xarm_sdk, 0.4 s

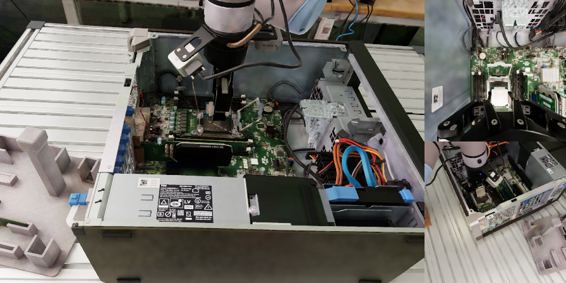R 327 -50 68, 0 0 -100, 100 0 0, 44. Camera 810 -105 492, -67 7 -73, 2 100 8
arm.set_servo_cartesian([327.0, -49.6, 68.4, -179.9, 0.0, 89.9])
arm.set_gripper_position(428)

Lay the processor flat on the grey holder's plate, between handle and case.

arm.set_servo_cartesian([329.9, -50.2, 86.1, -180.2, 0.4, 91.8])
arm.set_gripper_position(326)
